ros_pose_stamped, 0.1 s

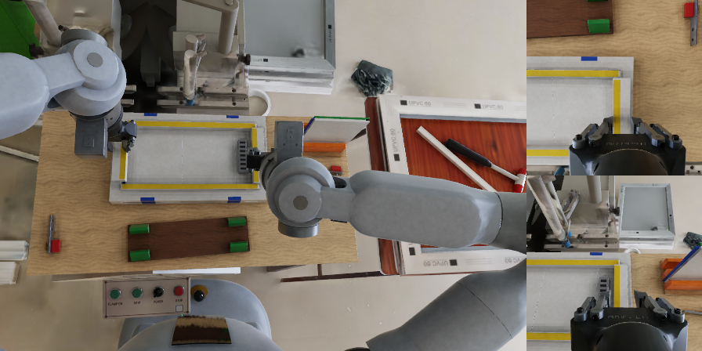R 418 -114 297, 51 3 -86, 4 -100 -1, 36. L 412 174 269, 0 1 -100, -5 100 1, 26. Camera 142 9 1068, 27 -15 -95, 0 -99 16
right_pose: {position: {x: 0.4176, y: -0.1140, z: 0.2973}, orientation: {x: -0.965, y: -0.021, z: -0.263, w: 0.008}}
right_gripper: {position: 0.0362}
left_pose: {position: {x: 0.4117, y: 0.1743, z: 0.2687}, orientation: {x: 0.026, y: -1.000, z: -0.006, w: 0.001}}
left_gripper: {position: 0.0258}

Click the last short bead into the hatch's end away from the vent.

right_pose: {position: {x: 0.4176, y: -0.1140, z: 0.2973}, orientation: {x: -0.964, y: -0.021, z: -0.264, w: 0.008}}
right_gripper: {position: 0.0365}
left_pose: {position: {x: 0.4110, y: 0.1756, z: 0.2639}, orientation: {x: 0.021, y: -1.000, z: 0.000, w: 0.003}}
left_gripper: {position: 0.0000}
